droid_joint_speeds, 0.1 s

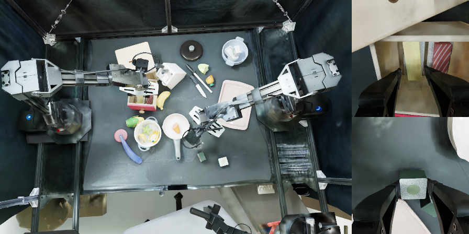R joints 9 10 29 0 51 -35, -56 -137 31, 1 -2 -100, 70 72 -1, 36. L joints 11 11 22 10 64 -76, 92 145 62, 13 14 -98, -12 -98 -15, 33. Camera -235 -3 981, 23 -1 -97, -6 -100 -1

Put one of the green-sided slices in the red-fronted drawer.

[-0.06, -0.74, 0.36, 0.00, -0.64, 0.07, 1.00, -0.06, -0.31, -0.44, -0.06, 0.63, 0.09, 0.48]
